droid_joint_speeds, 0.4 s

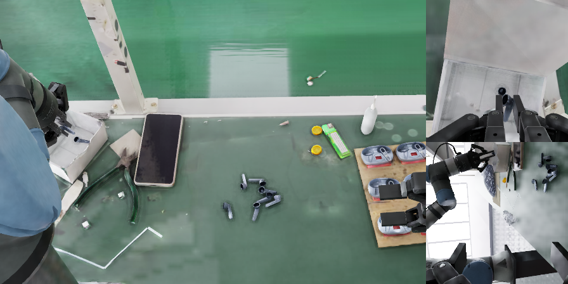R joints -89 -113 -146 0 168 11, 347 -169 151, 2 98 -20, -1 -20 -98, 88. L joints -63 -104 -125 -26 82 -50, 550 391 74, 31 0 -95, 92 -26 30, 14. Camera -1 2 879, 54 10 -84, 5 -100 -9

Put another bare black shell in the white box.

[0.00, 0.00, 0.00, 0.00, 0.00, 0.00, 0.00, 0.00, -0.11, -0.04, 0.15, 0.00, 0.00, 1.00]
